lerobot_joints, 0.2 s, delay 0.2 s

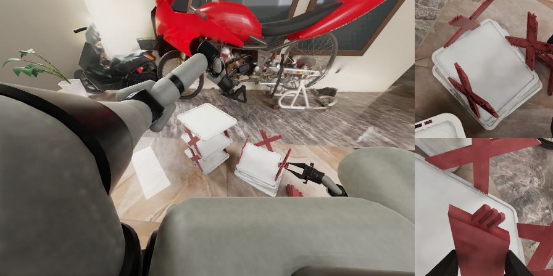R joints 4 58 -15 -55 9 -75 -29, 409 -369 185, 65 71 -26, 69 -41 59, 29. L joints -60 9 -34 -76 24 63 -57, 600 -90 468, 4 -70 -71, -90 -34 28, 89. Torso joints 35. Base. Camera 63 59 751, 70 0 -71, 0 -100 0
{"right_j1.pos": 3.6, "right_j2.pos": 57.6, "right_j3.pos": -15.0, "right_j4.pos": -54.8, "right_j5.pos": 9.2, "right_j6.pos": -74.6, "right_j7.pos": -29.0, "right_grip.pos": 32, "left_j1.pos": -59.6, "left_j2.pos": 8.6, "left_j3.pos": -33.5, "left_j4.pos": -76.3, "left_j5.pos": 24.2, "left_j6.pos": 63.5, "left_j7.pos": -56.7, "left_grip.pos": 99, "t1.pos": 34.7, "forward.pos": 0.0, "left.pos": 0.0, "turn_left.pos": 0.0}

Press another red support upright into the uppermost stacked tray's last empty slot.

{"right_j1.pos": 3.9, "right_j2.pos": 55.6, "right_j3.pos": -13.6, "right_j4.pos": -52.7, "right_j5.pos": 7.2, "right_j6.pos": -75.5, "right_j7.pos": -30.0, "right_grip.pos": 0, "left_j1.pos": -59.6, "left_j2.pos": 8.6, "left_j3.pos": -33.5, "left_j4.pos": -76.3, "left_j5.pos": 24.2, "left_j6.pos": 63.5, "left_j7.pos": -56.7, "left_grip.pos": 99, "t1.pos": 34.7, "forward.pos": 0.0, "left.pos": 0.0, "turn_left.pos": 0.0}
